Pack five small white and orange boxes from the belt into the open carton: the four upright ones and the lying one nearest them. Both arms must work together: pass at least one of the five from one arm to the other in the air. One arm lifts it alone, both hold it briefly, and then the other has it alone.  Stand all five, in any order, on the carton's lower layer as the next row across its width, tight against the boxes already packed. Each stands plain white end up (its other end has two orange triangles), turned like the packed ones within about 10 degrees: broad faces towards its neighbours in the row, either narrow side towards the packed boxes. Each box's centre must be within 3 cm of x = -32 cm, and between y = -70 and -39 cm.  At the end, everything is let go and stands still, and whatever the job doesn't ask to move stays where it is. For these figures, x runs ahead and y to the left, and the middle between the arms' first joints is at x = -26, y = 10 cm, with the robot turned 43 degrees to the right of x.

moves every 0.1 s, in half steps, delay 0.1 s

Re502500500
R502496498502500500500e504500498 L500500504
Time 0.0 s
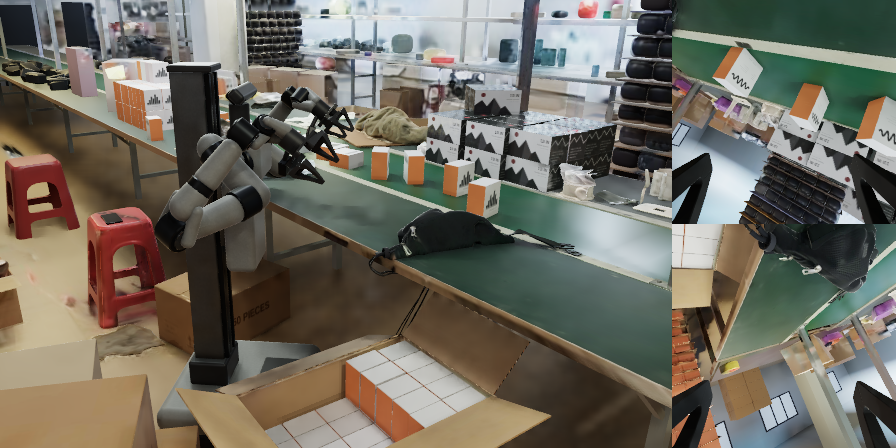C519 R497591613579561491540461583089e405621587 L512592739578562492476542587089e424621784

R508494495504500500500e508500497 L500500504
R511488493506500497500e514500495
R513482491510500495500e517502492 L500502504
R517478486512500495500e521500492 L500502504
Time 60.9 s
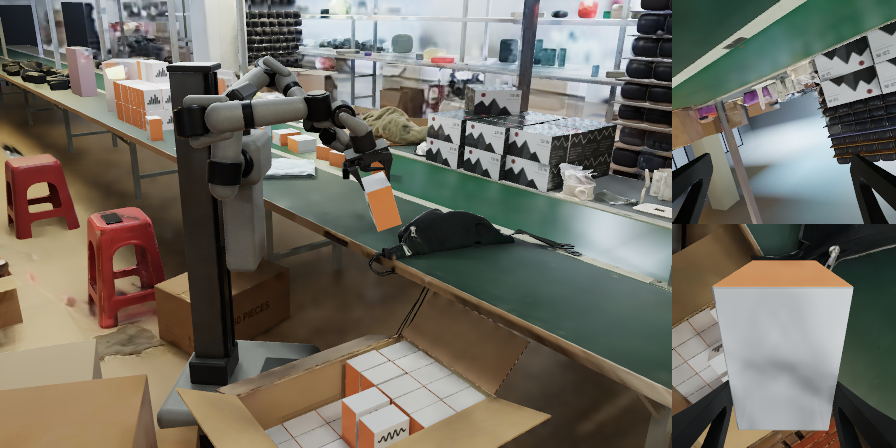C519 R525597600529595511595470507061e419555589 L541608714590539518494471595088e443544764

R469536457503524508490 L498516561492472501500
R474540458503524508490 L500514560492474501500
R474552458501526508490 L503514568492470499500e500520522
R478550462501522506490 L501516566494470499500e504522524
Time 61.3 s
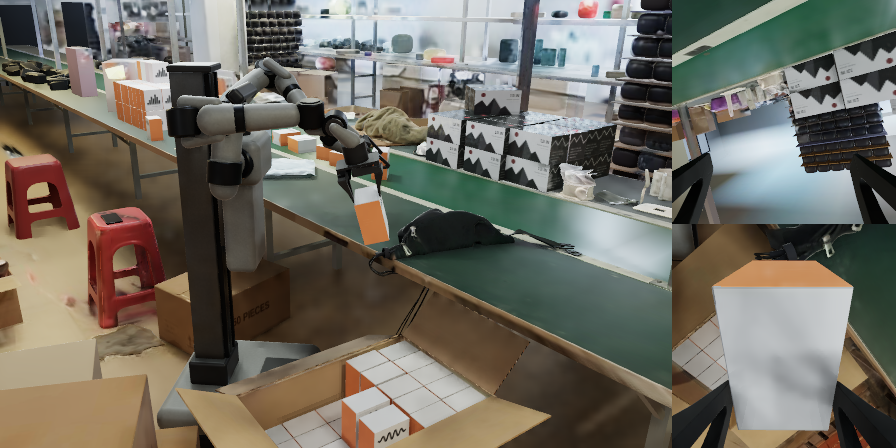C519 R519604593525597507596476490061e415555589 L541611725586540531477476594088e442546766

R480554464501522508490 L500516560494472501500
R482560462501526508490 L502508558492472499500
R482562466503524508490 L504506560492472497500
R481568468503524508490 L500512562494472499500
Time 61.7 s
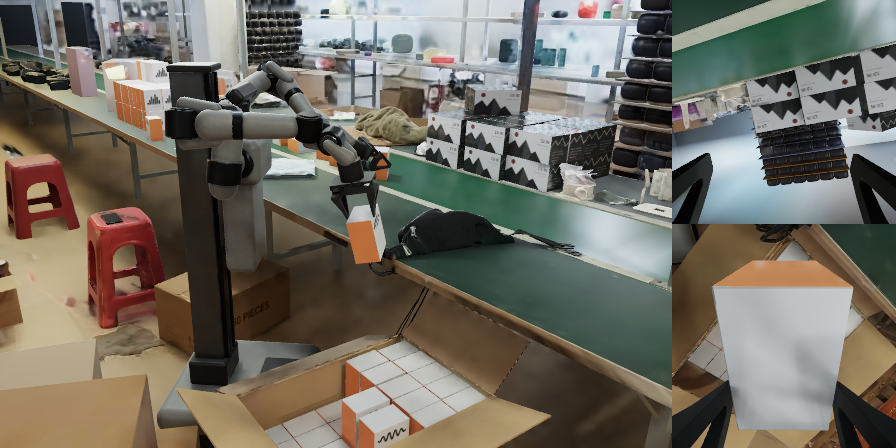C519 R515614586522598504595480474061e414556589 L541613736580541544461480590088e443549769

R485568467501526508490 L498514562494472499500
R483570468501524508490 L499514564492472499500e504518516
R485570469503524508490 L499514564492470501500e504518518
R485572471503524510490 L499514566492470501500
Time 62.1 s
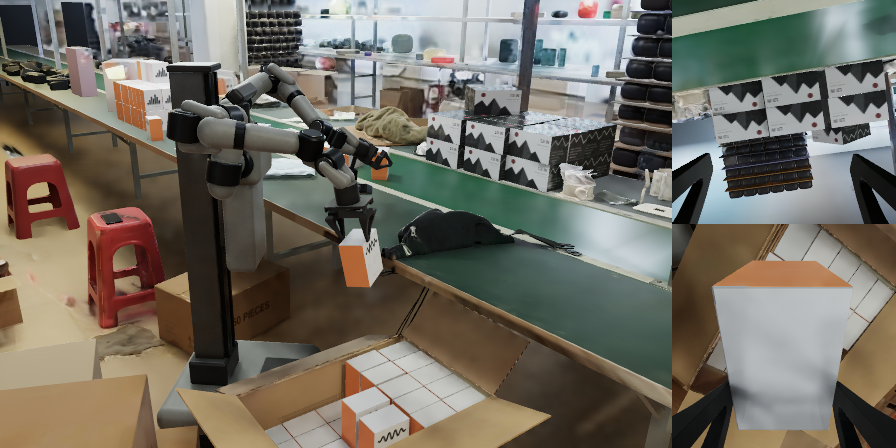C519 R512626579517598501589484458061e416558588 L542616747571543555445485582088e444551771

R487570469503524510490 L500512562494472499500
R485572473503524508490 L497514565494470499500
R485574471503526508490 L497514565494470499500
R483574472503524510490 L498512562492472499500
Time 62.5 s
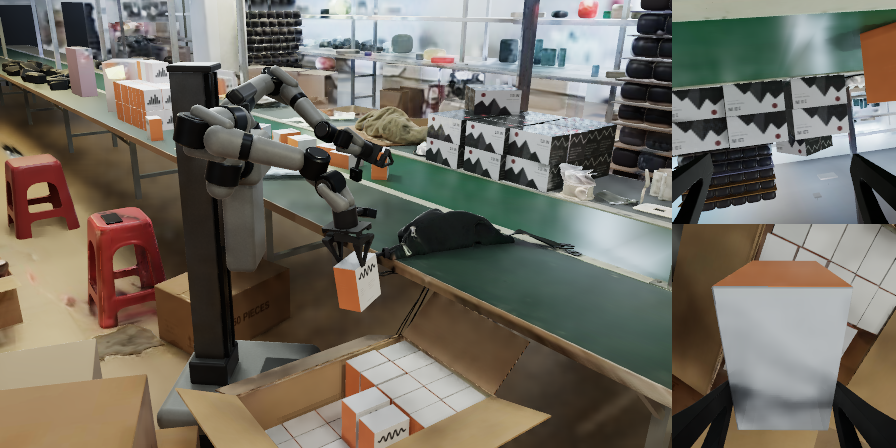C519 R509639573513599499581489443061e421560587 L542618758561545565431489572088e446553772

R483574472503524510490 L498514562492472501500
R483574472503524508490 L497512565494472499500
R483576470503524510490 L497514565494472499500
R486550483501514508490 L494512543494480501500
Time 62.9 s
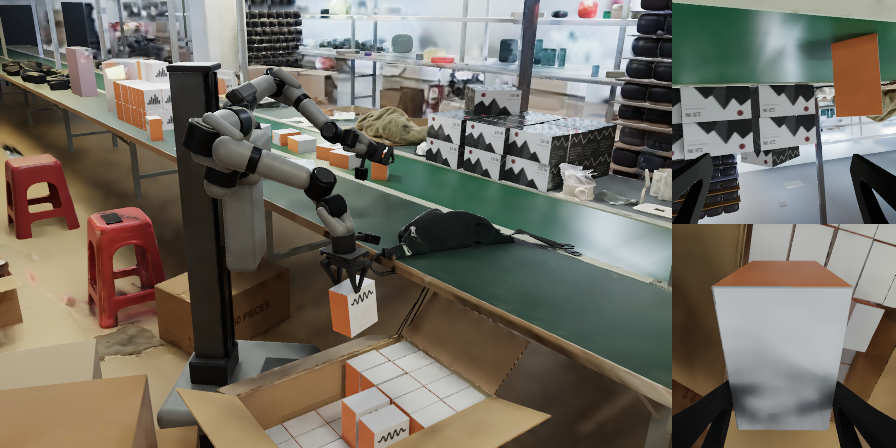C519 R507652567508600499570494429061e427564585 L543620770550547572420493560088e447554773

R489550487501512506490 L494510543494480501500
R490560479500516504490 L496510555494476501500
R489572473501518506490 L495512569494472499500
R486552483503512506490 L493512545496480500500
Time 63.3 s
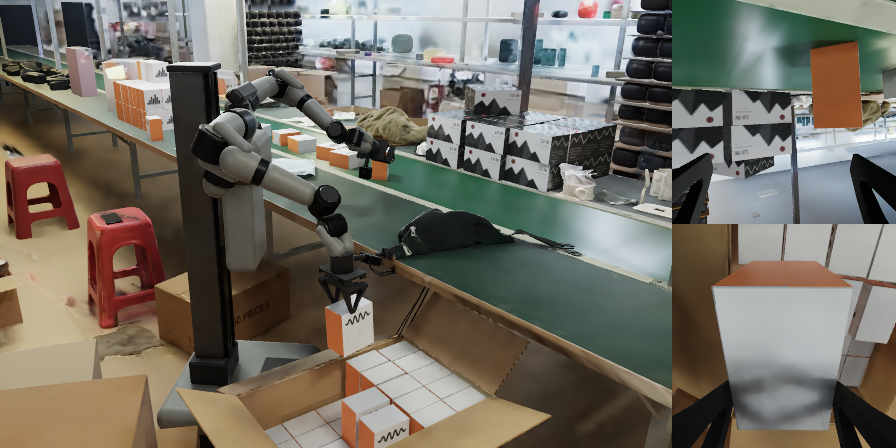C519 R505663563503600499562497422061e432568583 L543622779541550576413496549088e449555774

R495548488502508504490 L495514549494478501500
R498554482500510502490 L496514563492472499500
R496556480500510502490 L497514567494472499500
R489548495502506504490 L493516553494478501500
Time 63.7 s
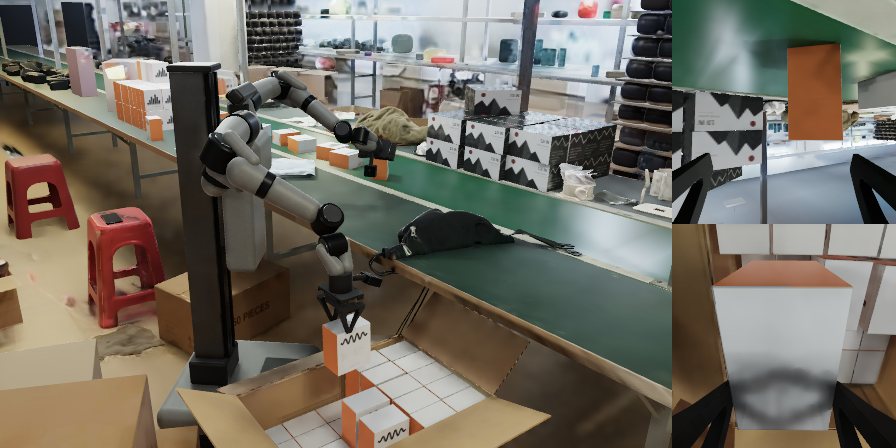C519 R503673560501600499556499417061e436572582 L543624790529553580406499535088e451557774

R498526498 L495514547496482500500
R502516498 L496510541496484500500
R503512494 L495510533496486500500
R502510496500502500490 L496508524496490500500
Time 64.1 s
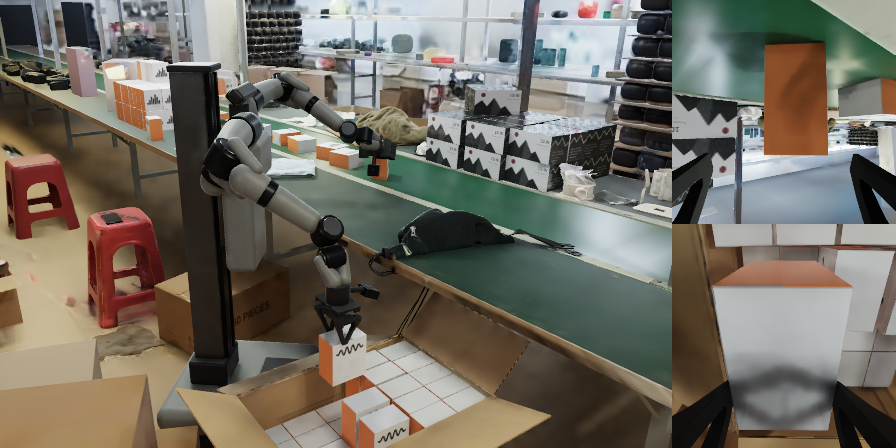C519 R502678559499600500555501416061e438575581 L542626799520555581403500524088e453558775

R500510498 L498506520496492500500
R500508500 L498504518498492500500e507496493
R500506496 L498504516498494500500e507496493
R502504496 L501502512498496500500
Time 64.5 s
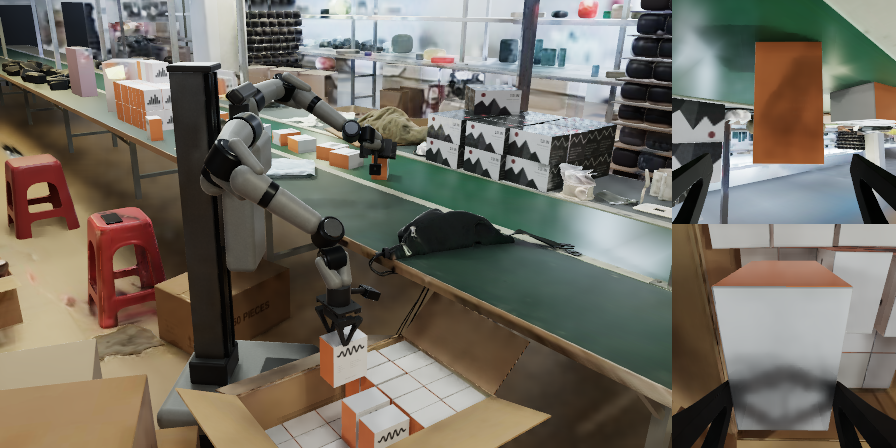C519 R502679559499600500555501416061e439576581 L542627802516556581402500519088e454558774

R500504498 L501500514498494498500
L499504514498494500500
L500502504
hold
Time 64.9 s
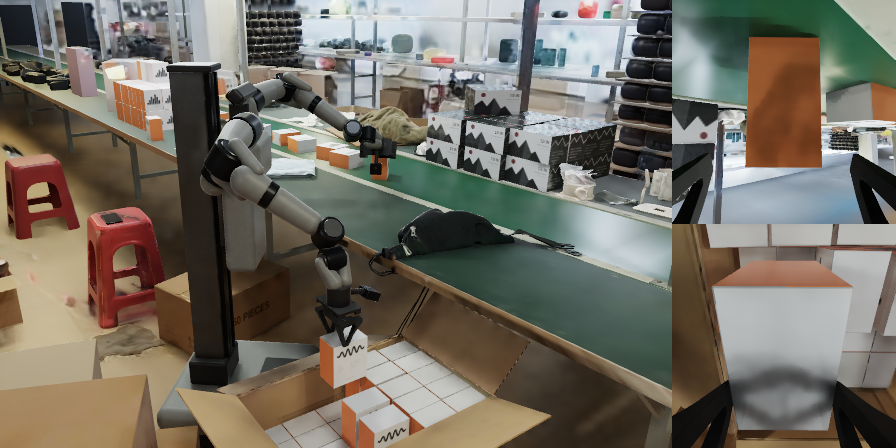C519 R502679559499600500554500416061e439576581 L542627805513556581401500516088e455558774

hold
hold
hold
hold
hold
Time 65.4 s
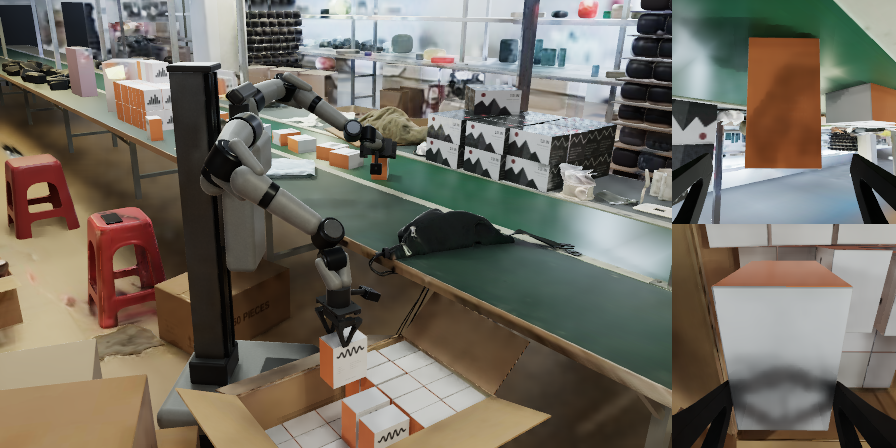C519 R502679559499600500554500416062e439576581 L542627805513557581401500516088e455559774

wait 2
R504510500 L501506510
R508522497498500502490 L502512518
R504548500 L504524536
R502568504 L505534546500502500500
R496550504 L499526534
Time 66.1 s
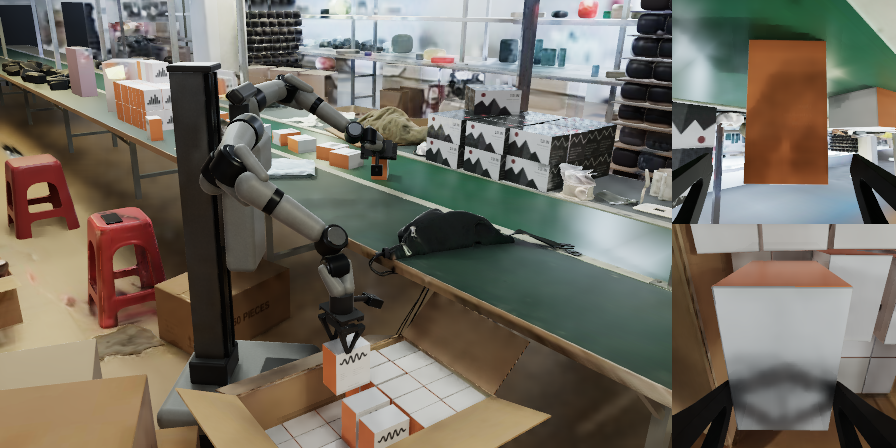C519 R504685558499600499554500416062e442580581 L543630809514557581401501516088e456560774

R496550504 L499526530
R500560500 L504528540
R502548500 L502524536
R493558509 L496522522
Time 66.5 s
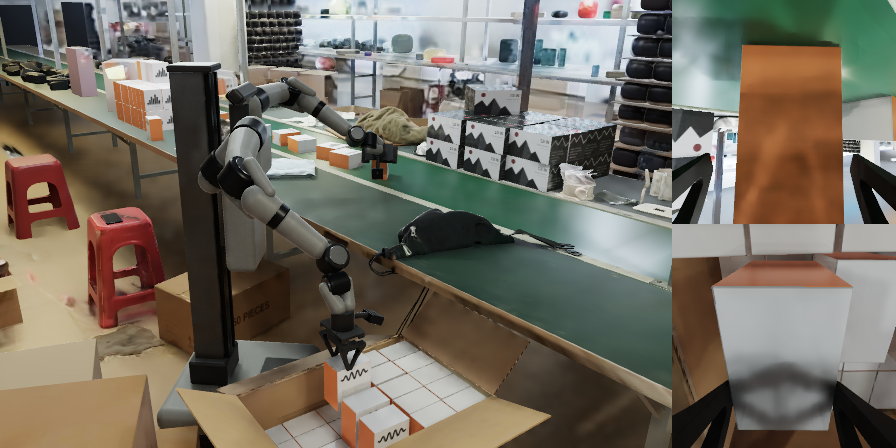C519 R504696558499600499554500416062e446587581 L544635816514557581401501516088e458562775

R498566502 L502512518
R500548500 L502506518
R501536494 L499506508500502502460
R516526476 L500502502500502500460
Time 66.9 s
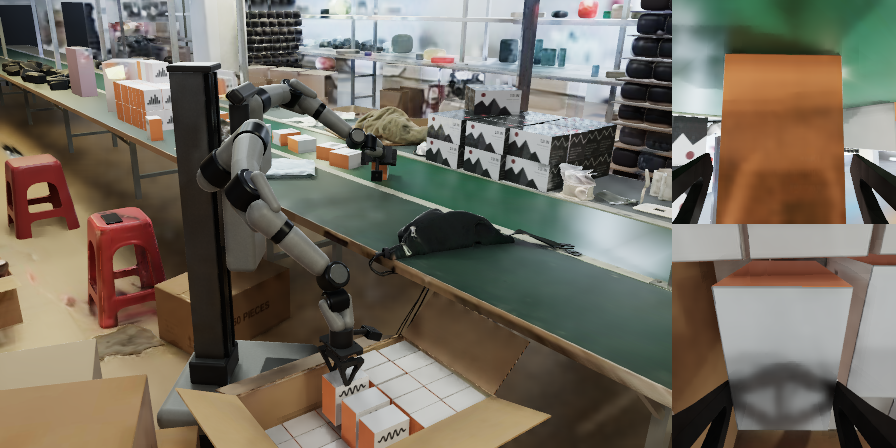C519 R503707558498600500553501416062e450594582 L544638819514557581401501516082e459564775

R524512463 L500500502500502500460
R523506470 L498500504500500500460
R525502465 L498500504500500500460
R524502461 L500500502500502500460
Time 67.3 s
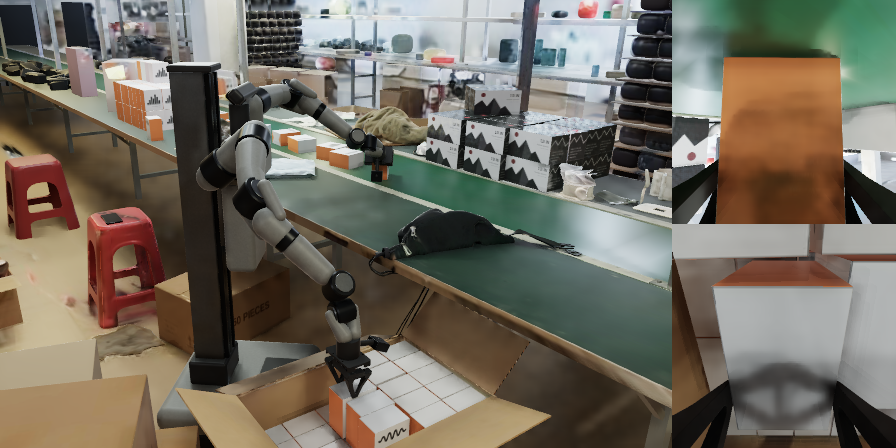C519 R508710551499600499554500416062e454600583 L544638819514557581401501517062e459564775

R526502463 L500492500
R529502467 L500484498
R526500475 L499466486502502500490
R522500484 L500444478502502500490
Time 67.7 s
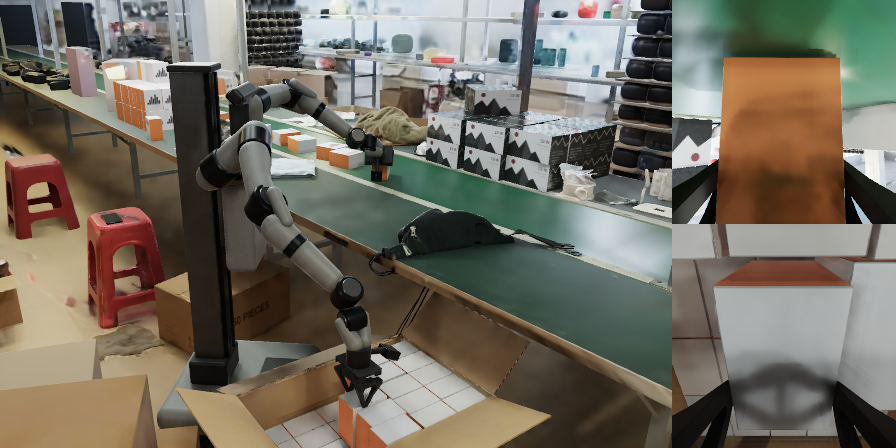C519 R514710542499600499553499415062e460605586 L545637818515557580402500519062e458563775

R508506501 L500436464504508500490
R497510512 L497440454508514499490
R491508511 L496456458506514499490
R489508507 L496466456506514499490
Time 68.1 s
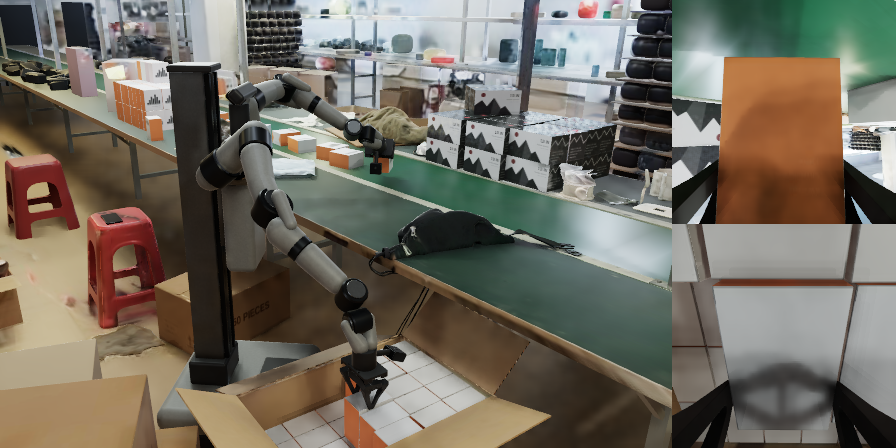C519 R517711543499600500554500416062e463607588 L546628809522556580404500527062e453559775

R490510505 L495466448508518499490
R492512505 L497472448506516499490
R494508503500498502514 L501472448508516499490
R494504503500498502507 L498472444510518501490
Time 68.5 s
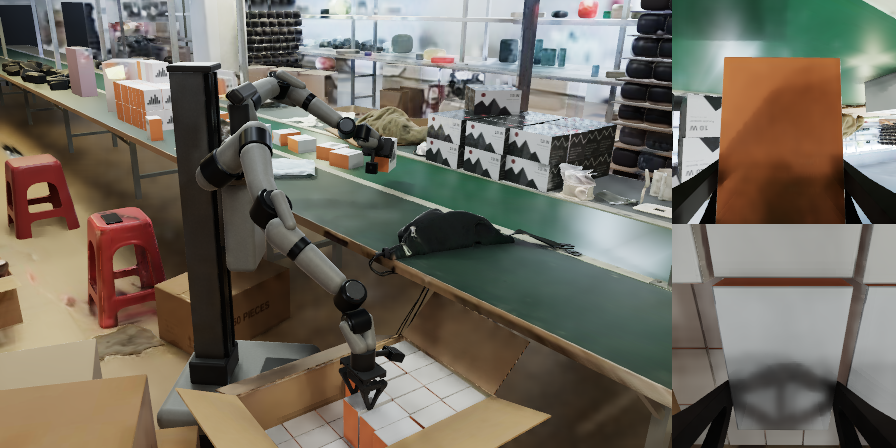C519 R516712543500600499554500416062e462607588 L546623797533554578408498540062e449556775

R494502501498500502506 L497480446506518501490
L501478448506518499490
L500476444508520499490
L499482450508518499490
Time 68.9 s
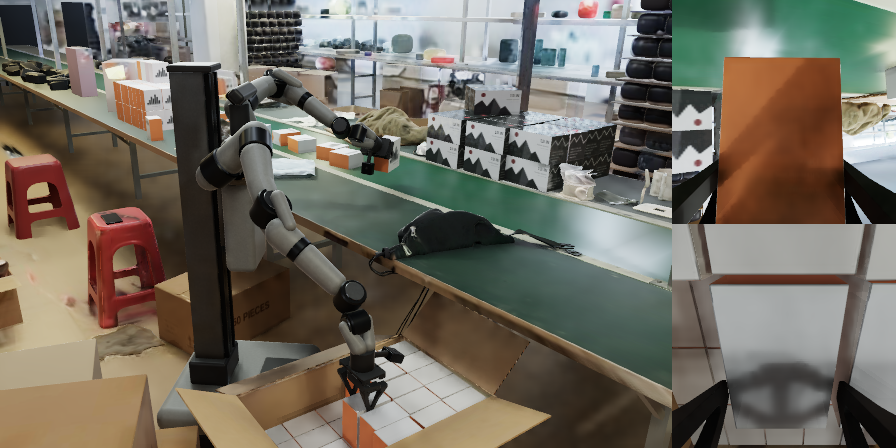C519 R516712543500600499554499416068e462607588 L545621786543551575415495552062e446555774

R496490502 L499480450508518497490
R498478502 L500480442508522499490
R498480496 L501482450506518499490
R504454496500498498516 L502478456508516497490
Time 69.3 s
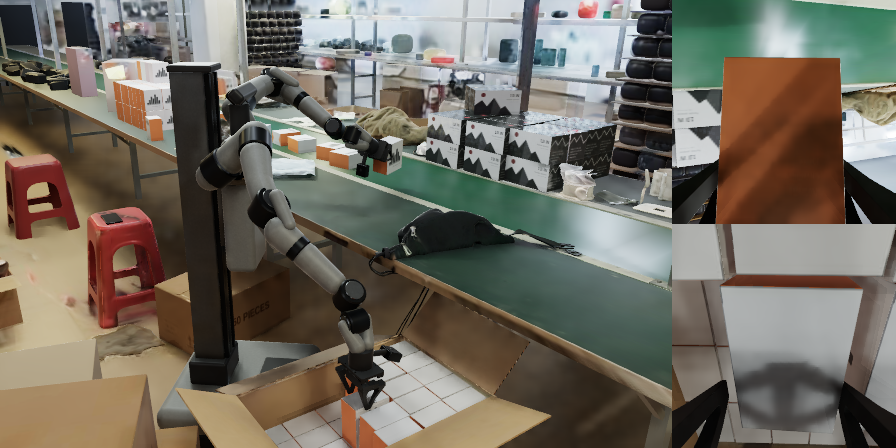C519 R515712545498600500554501416068e461606587 L545619774552549570423492563062e444554773

R500434504500494498516 L503478447508520499490
R504432502498494496509 L502484445506520499490e494502503
R504430504497490494500 L503482453506518497490e494504505
R502434518497482494500 L502484456506518499490
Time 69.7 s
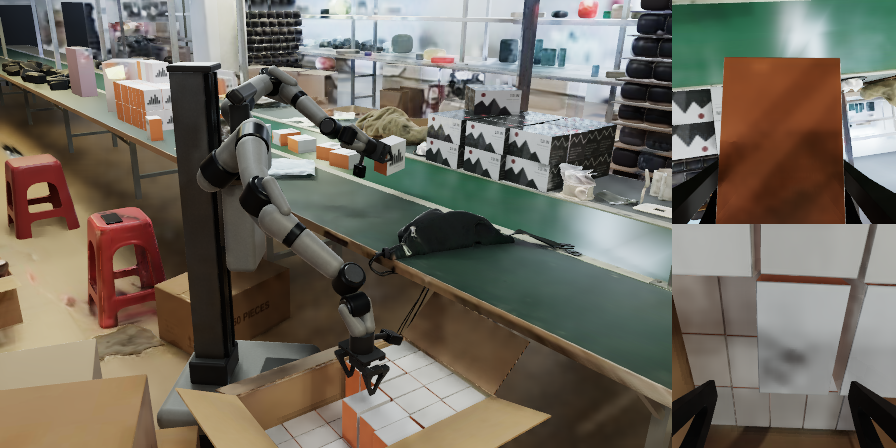C519 R515701547499600500559500419083e456597584 L545617764561546564433488573062e443553773

R505430526497478492500 L498488456506518501490
R507448511497488492500 L503482470504512498490
R505450512497488494500 L503482468506512497490
R503444526499480494500 L502484458508516497490
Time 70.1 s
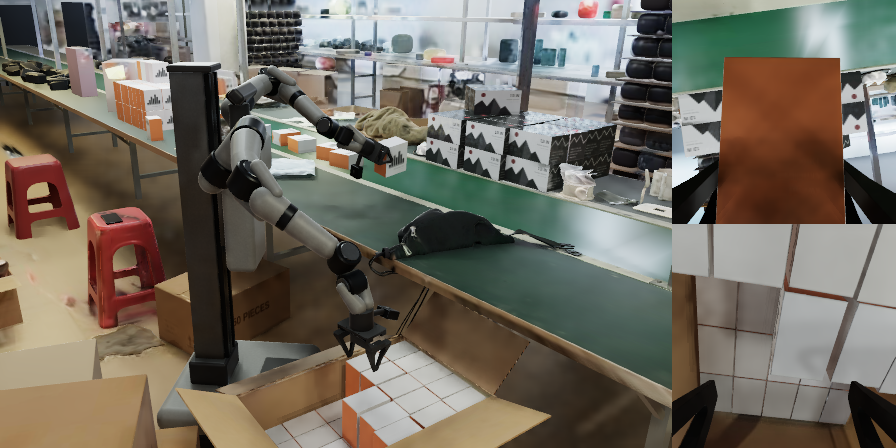C519 R516690552503600499568497427083e450587582 L545616757567546559440485579062e443553773

R505430532499476492500 L502482445506522497490
R507448511497486492500 L503486466504514498490
R503454510497486494500 L503484470506512497490
R501446526497478494500 L502482458506518497490
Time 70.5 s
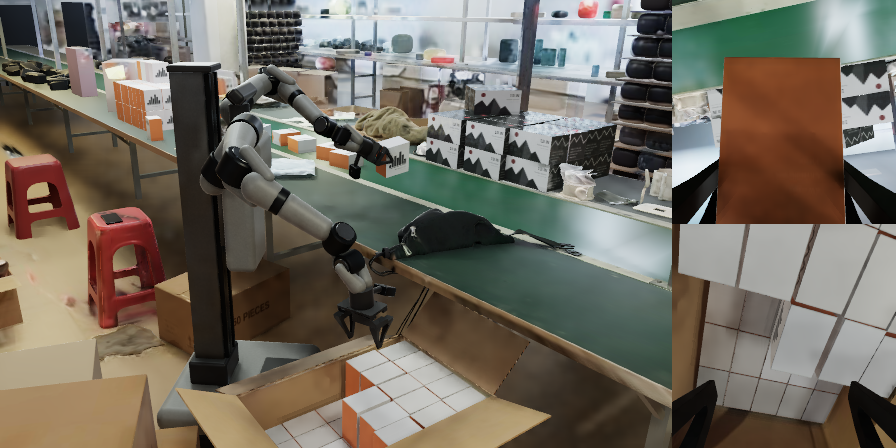C519 R518679557509600499576493436083e444579582 L545615749573544552449483585062e443552773

R499440534499476494500 L501484446506522499490
R509426529499476492500 L502482445508522499490
R503428526497476492500 L502482445508520497490
R497434530497476494500 L502478443506522497490
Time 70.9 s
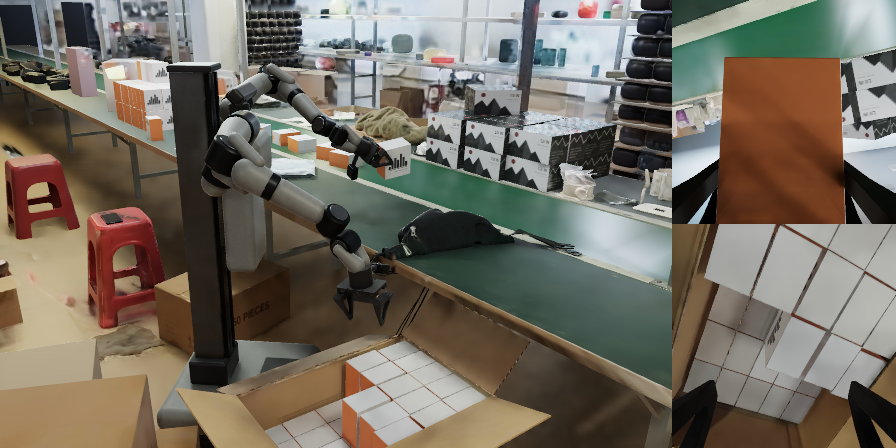C519 R519668564514599500586488450083e438572582 L545614740579544544462479590062e443551772

R499434532497476494500 L504478443506522497490
R503432532499476492500 L504476445508522495490
R501434530499476494500 L502478443508522497490
R499436530497476494500 L502478443506522497490
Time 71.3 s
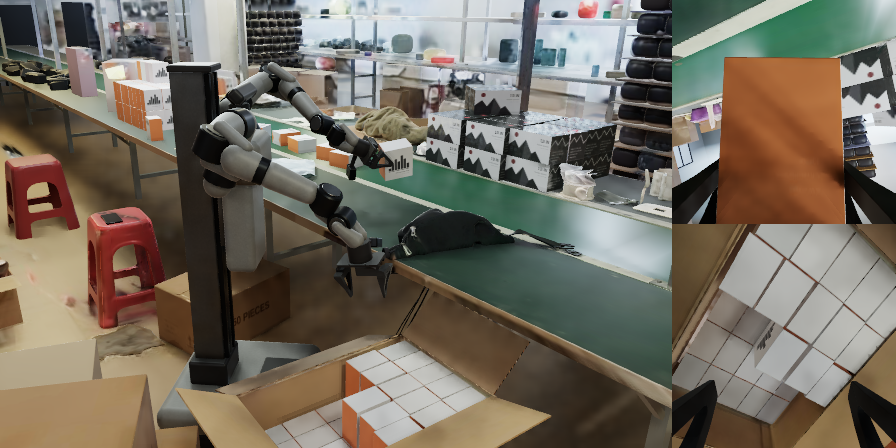C519 R520655571519598503592483466083e431566584 L545612729584543533476475594062e445550770

R501436534497476494500 L504476445506520497490
R502436536497476494500 L502480445506520497490
R502460518498486496500 L502484464504514498490
R502460520500486496500 L502482464504514496490
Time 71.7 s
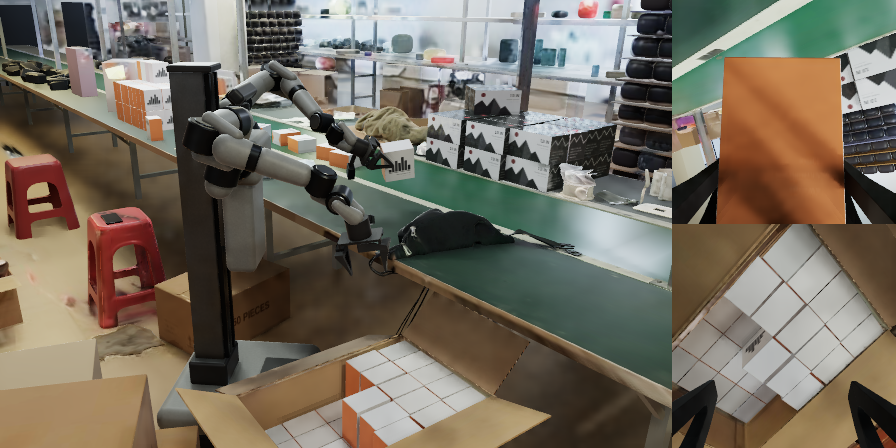C519 R521643578523597505596478482083e426562585 L545610719587543523488472595062e446549769

R503450532500480496500 L502480456506518495490
R510434541497476492500 L502476443506522497490
R510452523497484494500 L502480462504514498490
R506458523498486496500 L503482466504512496490e504484481
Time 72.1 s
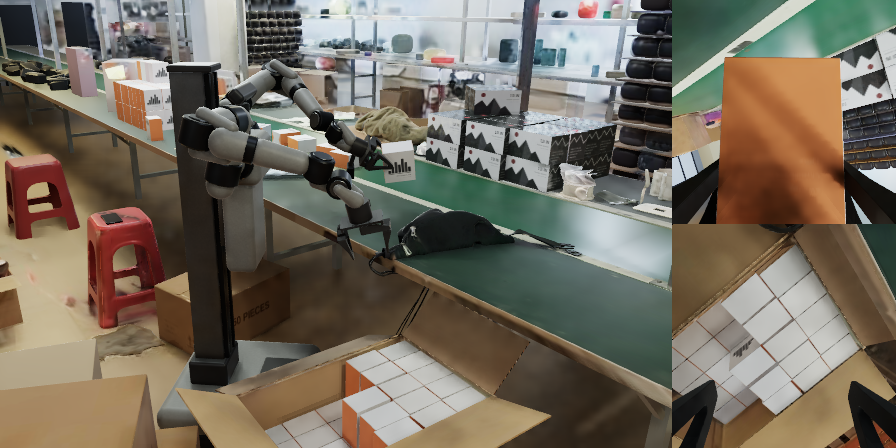C519 R522634585526596508597475494083e423560586 L545609711589543514500470595062e448547767

R505452534498482496500 L502484458506516497490e506484479
R511438545497476492500 L502478445506520497490
R509454527497484494500 L503486468504512498490
R507462527498486496500 L505482467504512496490
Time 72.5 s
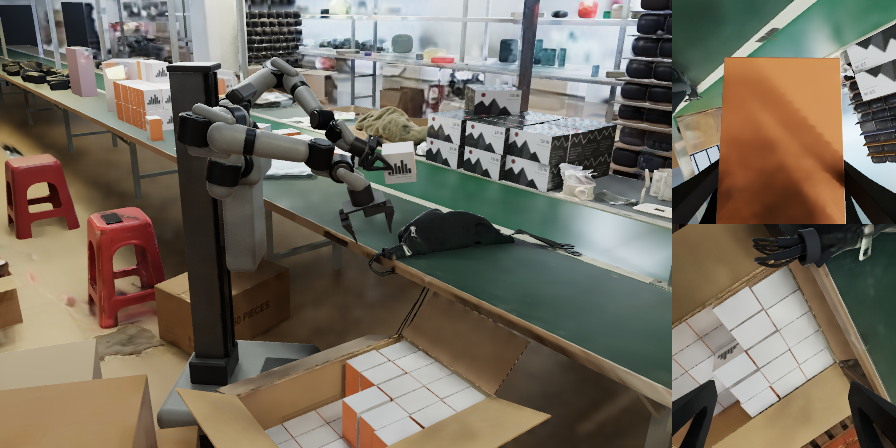C519 R524626592528595511595471507083e422559587 L545608703590543505511467594062e450545764

R510456539498480496500 L504482457506516497490
R517440553497476492500 L502478443506520497490
R512460535499484494500 L504480463504512496490
R510468539500484496500 L505482465504512496490
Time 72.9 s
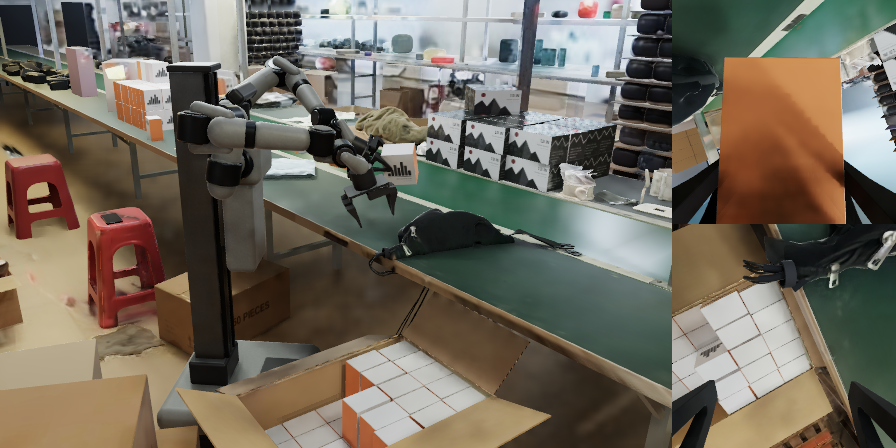C519 R526617598531594513593467518083e422558587 L544606695590544496521465591062e452544762

R513460545500480496500 L505480455506516497490
R520446558499476494500 L504478441506520497490
R512462539498484496500 L502484464504512496490
R512468539498486496500 L503486466504512498490
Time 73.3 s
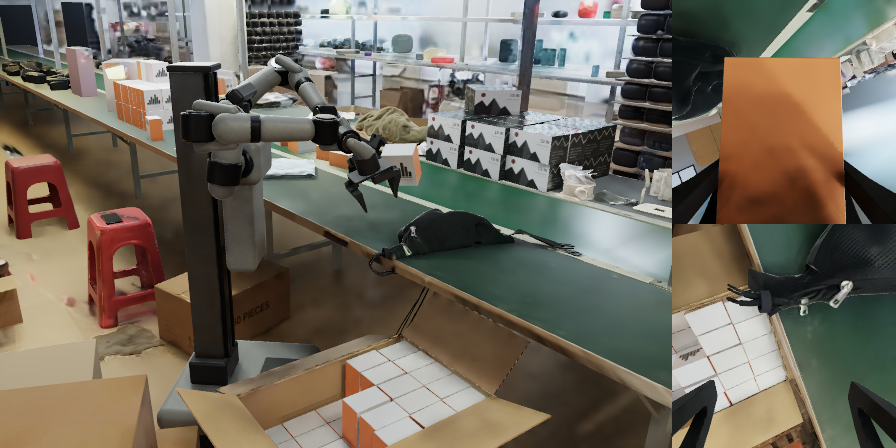C519 R529609607532593517588464530083e424557587 L545605686589544488531462587062e455543759

R515462547498482496500 L503484453506516497490
R520450560499476494500 L504480441506520497490
R514468539500484496500 L502488462504514498490
R514472535498486496500 L502486464502512498490
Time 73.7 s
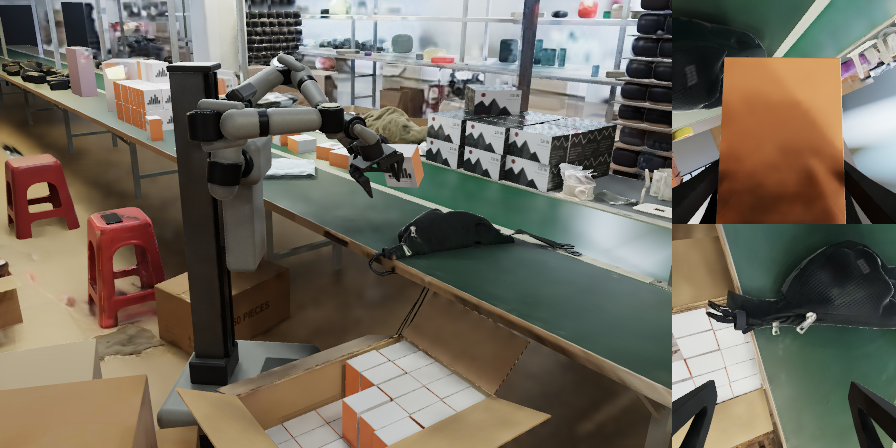C519 R532602617533592521582461541083e428557588 L544603677587545480540460582062e458542755

R519464544498482496500 L503484451504516498490
R522452560497478494500 L504480439506520495490
R514470541500486496500 L502488460504512498490
R514472537500486496500 L503490472502508498490
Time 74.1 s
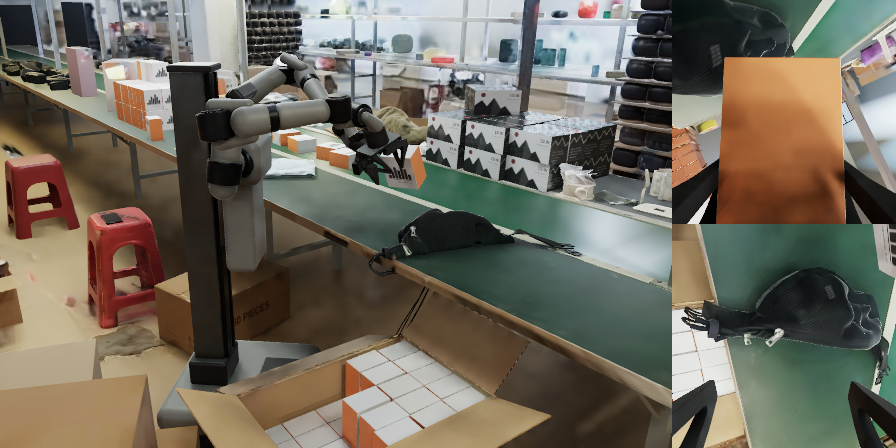C519 R536596626533591524576459551083e434557588 L544601668584546471549457576062e461541752

R519464544500482496500 L503490468502510498490
R520456558499478494500 L504486463502512498490
R512474541498486496500 L501488470502508498490
R511478531498488498500 L502490484502504498490
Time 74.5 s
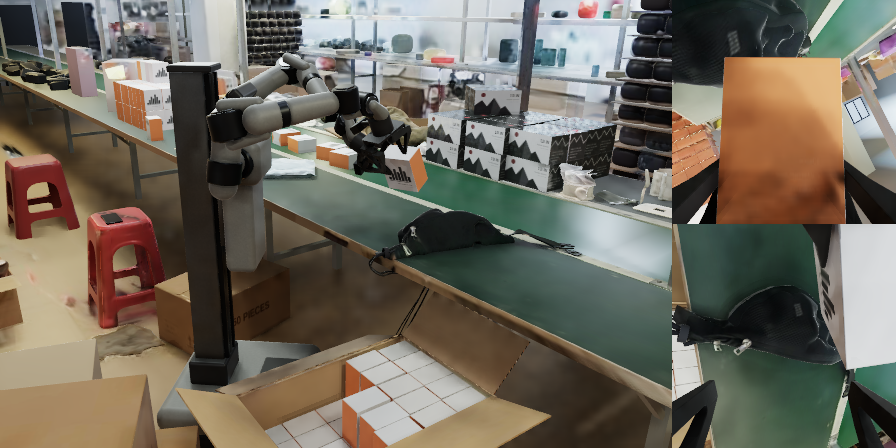C519 R539590635533590528568456559083e440557589 L544600662582547466554457572062e464541749

R513474527498488498500 L505490487502504498490
R511474531500488496500 L505488487
R507482527500492498500 L503488488
R506484519498494498500 L503492492500502496490
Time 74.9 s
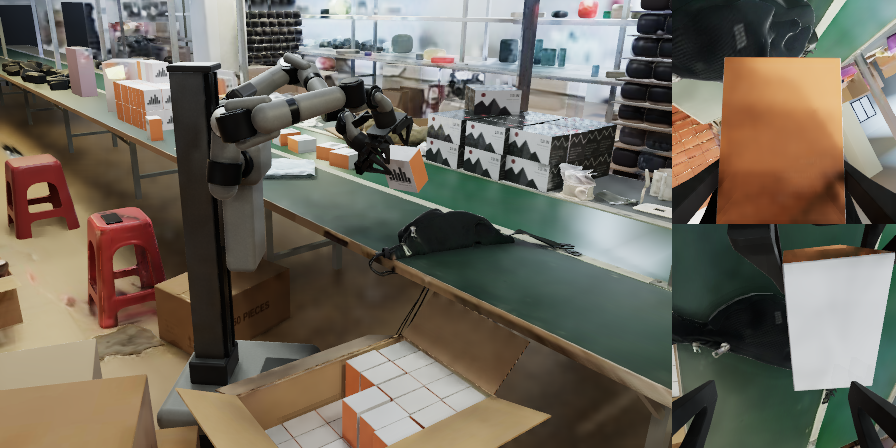C519 R542586641533589530562455564083e445557590 L544600660581548465556456570062e465540748

R506484516498494498500 L505490493
R503488508 L506490495
R503490506 L504490496
R505488506498496498500 L504490496
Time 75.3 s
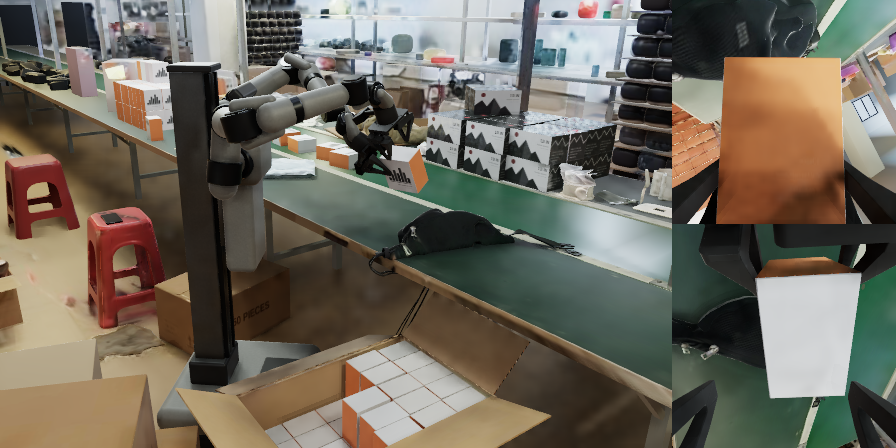C519 R543584643533589531560455566083e447557591 L544600659581548465557456570062e465540747

R505486510 L504490498
R505488510500496498500 L504492498
R503490508 L504494500
R502492504 L502496500
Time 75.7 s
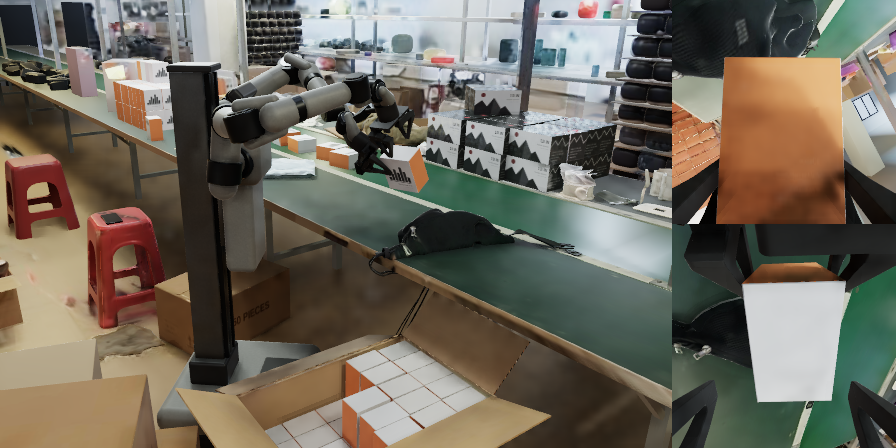C519 R543582646533589532558454568083e449557591 L544599659581547464557456570062e465540747

hold
R500496498
R500496496
R500496496
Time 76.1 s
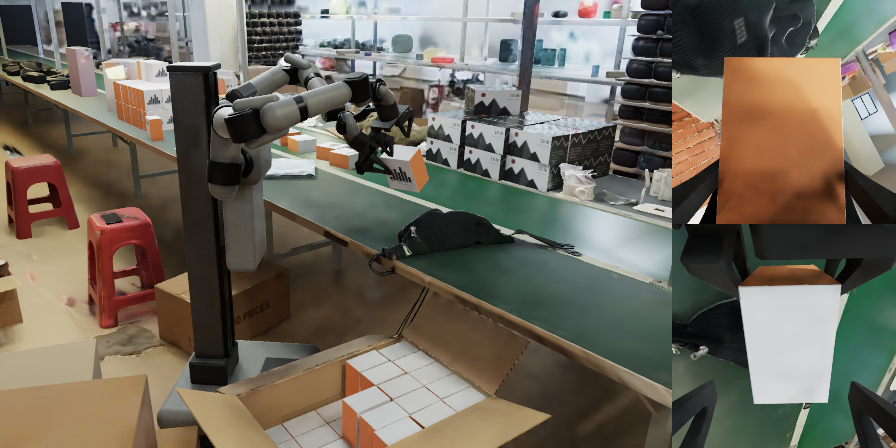C519 R544582646533589532557454568083e449557591 L544599659581547464556456570062e465540747

R500496498
hold
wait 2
R504504502498498500500
R509508505
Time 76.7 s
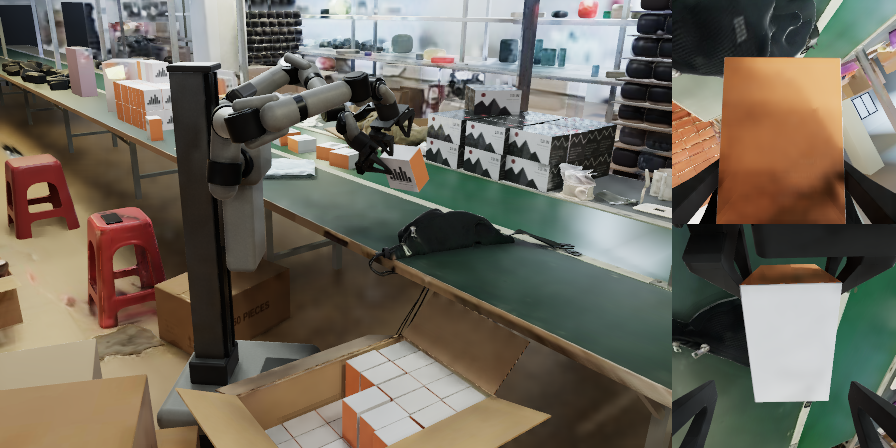C519 R544582646533589532557454568083e449557592 L544599659581547464556456570062e465540747

R515520511
R520530514500496498500
R520534514
R518538514
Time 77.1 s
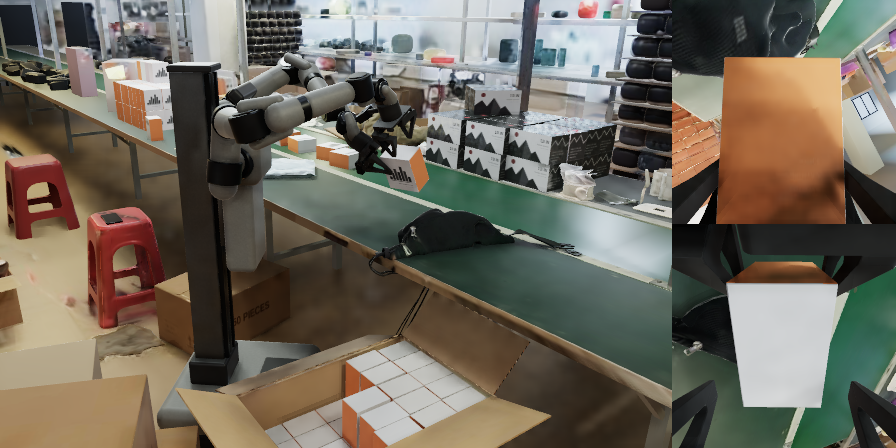C519 R546583648534589530555455570083e452558592 L544599659581547464556456570062e465540747

R511530511
R507528509
R505518506502500502460
R502512504502500502460
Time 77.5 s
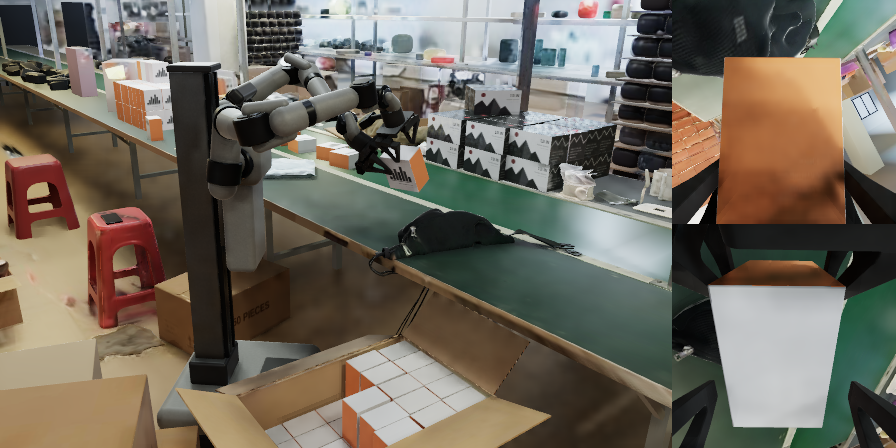C519 R548587649534589531555455570076e454559592 L544599659581547464556456570062e465540747

R500510504500500502460
R500508504500500502460
R500508504502500502460
R501508506502500500460
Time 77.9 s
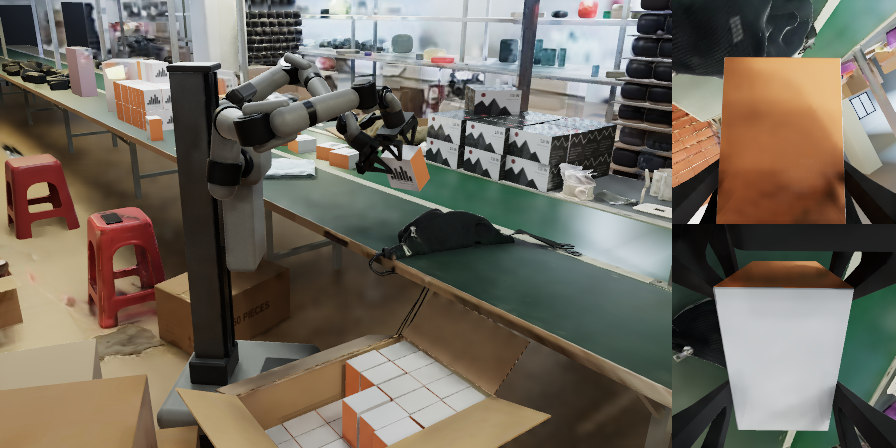C519 R548587649534589530555455571061e454559592 L545599659581546465556455570062e465540747

R500508504
R502506502
R502504500 L500498498500502500514
L500498498500502500514
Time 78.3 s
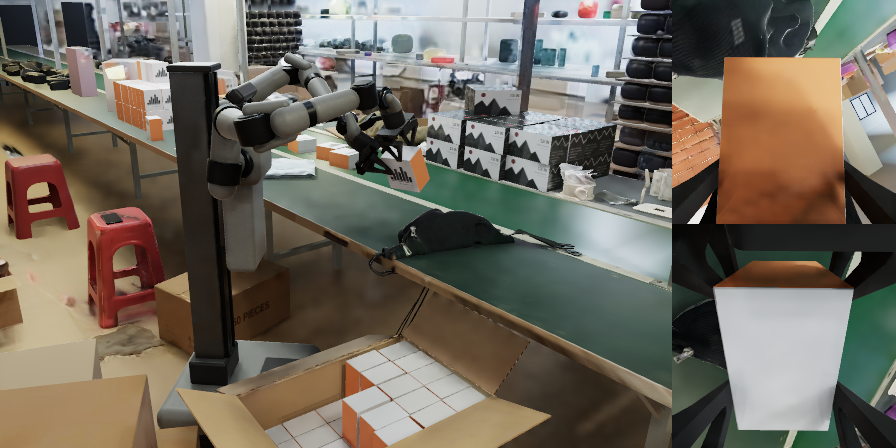C519 R548588649534589531555455570062e454560592 L545599659581547465556456570062e465541747

L498498496500502500513
R500496500
R498494500
R498496500 L500504502
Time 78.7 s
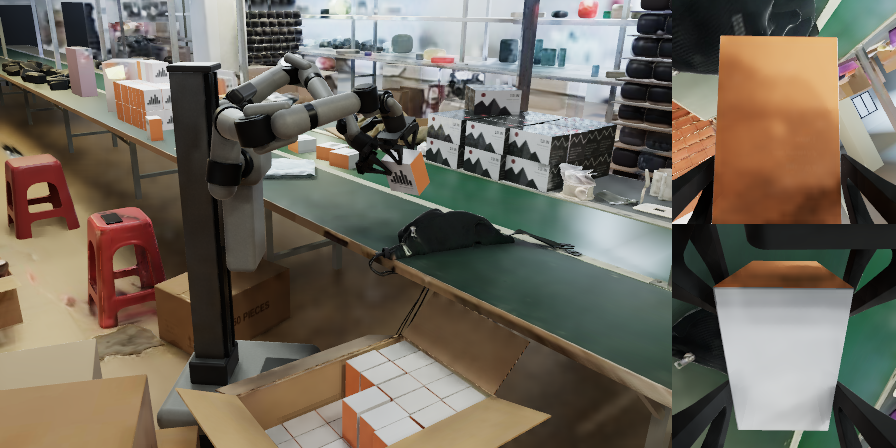C519 R549590649533589531556455569062e454560592 L545599659581546464556456570074e465540747

hold
R509496491 L489504511502500502516
R518494482500502502490 L480504518502500502516
R522490462500510504490 L468504539500496500509
R518494444501516506490 L471508567498490500500
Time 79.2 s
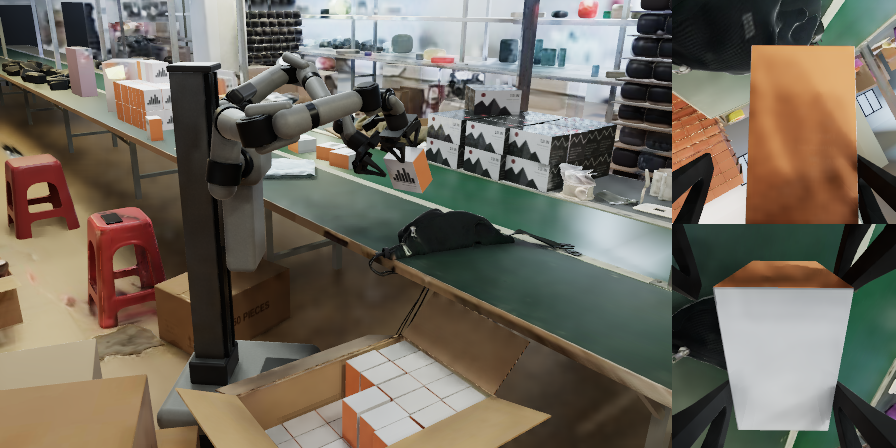C519 R551588647534589531556454569062e455560593 L541599659580547463558455568088e463540749

R513496446500514504490 L476506565496490500500
R491498451501518506490 L489498565496486498500
R470500447501522506490 L493504573494484499500
R460504440501524508490 L494508581494482499500
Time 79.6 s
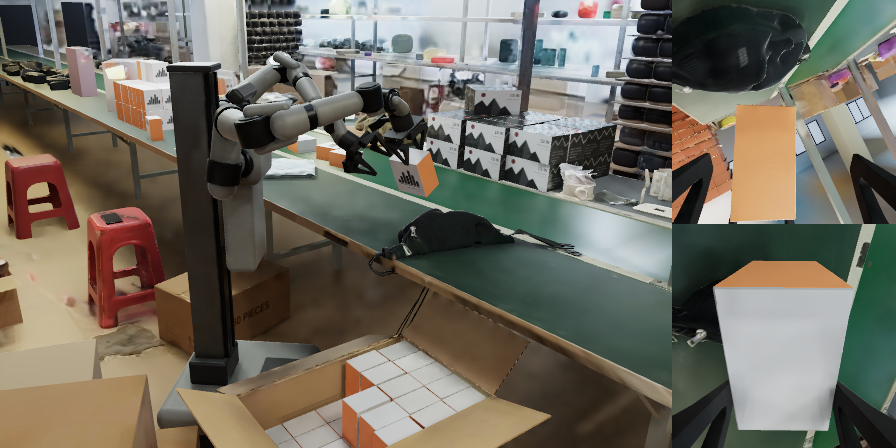C519 R552589638534590528565456562061e453560592 L535601671582547467554458573088e454541757

R472500461501516506490 L500502558496486498500
R474496460500518504490 L498498555496486498500
R466498457501520506490 L495504569496484500500
R459500448501524506490 L492510583494482501500
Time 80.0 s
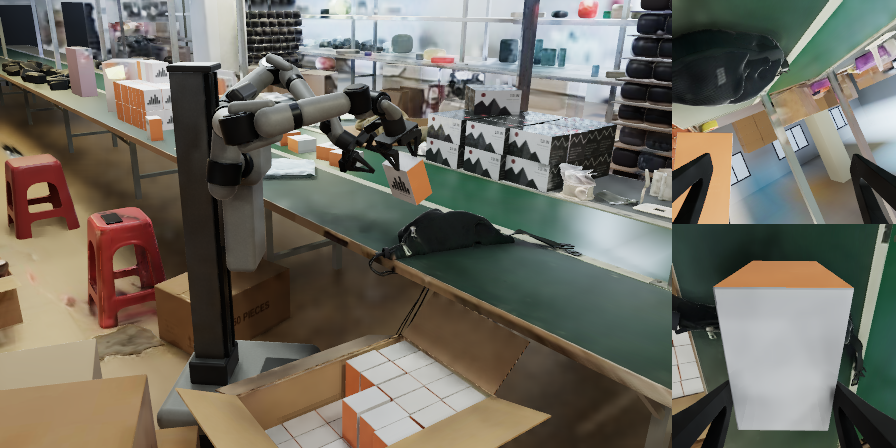C519 R546590629533591524575459552062e445558589 L534603683584547472548460578088e446543763

R472498461500518504490 L498504559496488498500
R470498463500516504490 L493504553496488500500
R465502455501520506490 L490506563494486501500
R459500448501524508490 L488512578494482503500
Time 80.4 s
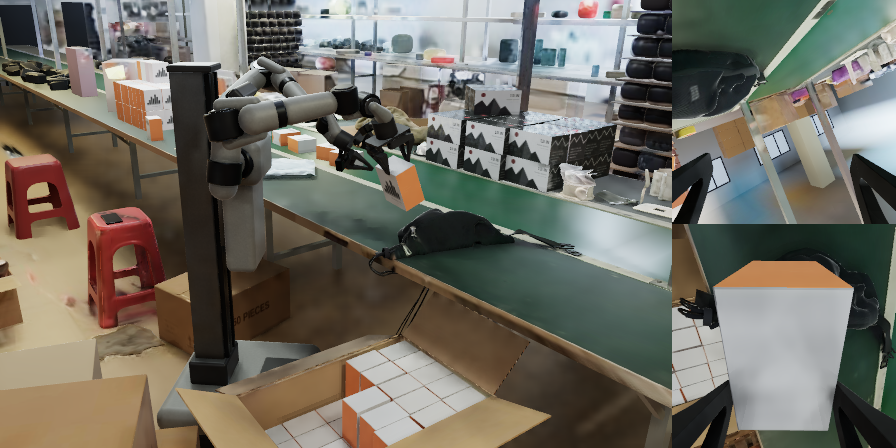C519 R540591621533592520582462542062e437556589 L533604696586546479540462584088e438546768

R472498461500518504490 L494508555496486502500e457512510
R470500465500516504490 L491506551496488500500
R466506459501520506490 L490506563494486501500
R461508450501524508490 L492508579492482501500
